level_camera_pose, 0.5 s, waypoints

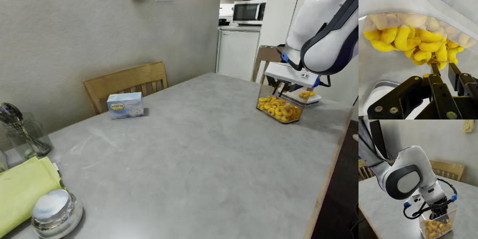R 388 290 646, 9 91 40, -80 -17 57, 20. Camera 365, -1 53 85, 100 3 0
R597572411509591540420483557020

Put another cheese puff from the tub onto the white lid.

R597576413510591540420483557020
